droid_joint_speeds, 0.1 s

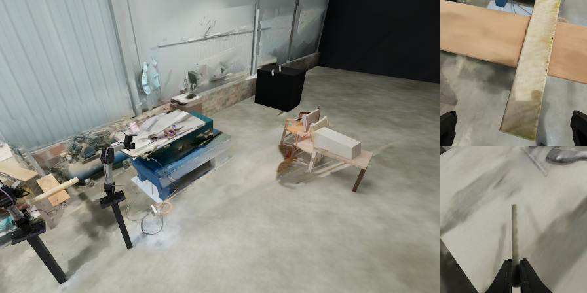R joints -45 107 91 -20 -20 -7, 420 -648 949, 77 -29 -57, -42 -90 -10, 6. L joints 20 71 59 -68 47 76, 249 269 924, 36 -65 -67, -87 -49 1, 89. Camera -1772 -298 2214, 70 -48 -53, -57 -82 0

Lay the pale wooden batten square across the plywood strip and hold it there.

[-0.05, 0.16, -0.17, 0.30, -0.07, -0.02, 1.00, 0.00, 0.00, 0.00, 0.00, 0.00, 0.00, 0.00]
